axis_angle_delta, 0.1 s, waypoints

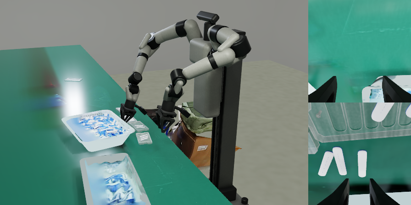R 431 -121 34, 35 0 -94, -2 100 -1, 21. L 357 294 160, 26 -1 -97, 7 100 1, 47. Camera 885 1717 839, -31 -89 -34, -95 33 0

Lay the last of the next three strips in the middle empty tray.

right position: 0.1 0.2 -0.6; rotation: 0.98 -0.05 -0.17 0.8; gripper: 2.1
left position: 0.0 0.3 0.0; rotation: 0.34 -0.11 0.93 0.3; gripper: 4.8
